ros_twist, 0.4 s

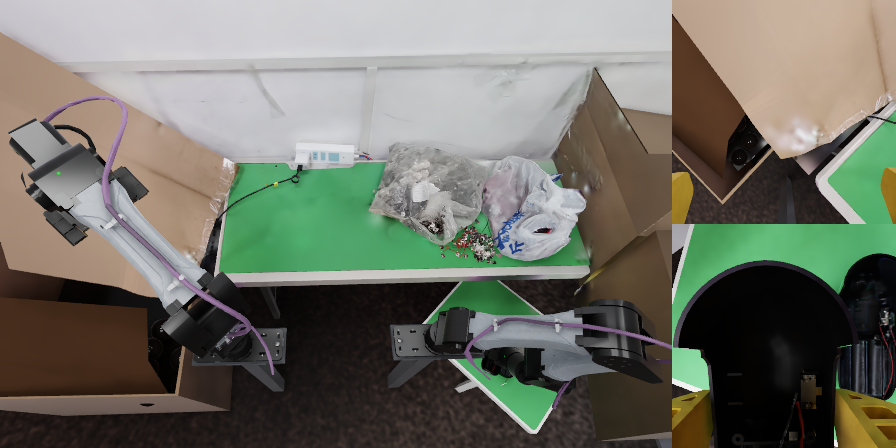R 16 -445 -150, 48 -10 -87, -49 -85 -17, 56. L 183 429 328, 36 39 -85, 74 -67 0, 93. Camera -194 20 899, 51 -2 -86, -3 -100 1

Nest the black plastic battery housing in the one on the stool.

right_twist: {linear: {x: -0.036, y: -0.133, z: -0.085}, angular: {x: -0.22, y: 0.14, z: -0.07}}
right_gripper: {position: 0.045}
left_twist: {linear: {x: 0.000, y: 0.000, z: 0.000}, angular: {x: 0.00, y: 0.00, z: 0.00}}
left_gripper: {position: 0.093}
